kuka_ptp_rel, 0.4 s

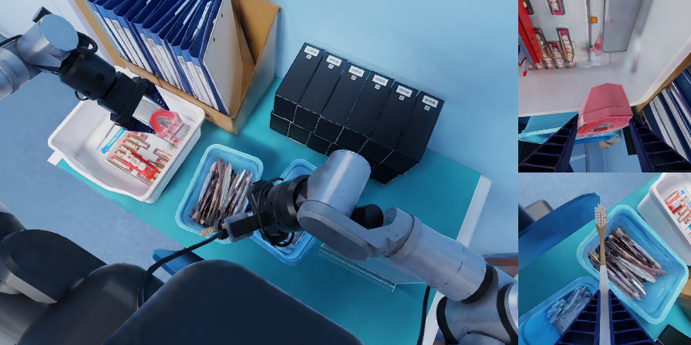R joints -77 -37 64 -111 93 -70 32, 249 86 185, -23 46 -86, 60 76 24, 12. L joints -29 88 -42 -69 135 69 22, 353 408 150, 16 -51 -84, 99 11 13, 64. Camera 150 0 867, 27 16 -95, 50 -87 0

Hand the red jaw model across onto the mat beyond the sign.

R: PTP_REL {A1 -2.63, A2 5.19, A3 0.87, A4 7.16, A5 -0.65, A6 -1.12, A7 -6.68}
R: GRIP(0.0)
L: PTP_REL {A1 -0.43, A2 1.74, A3 0.12, A4 -3.21, A5 -0.19, A6 0.22, A7 -2.01}
L: GRIP(23.7)
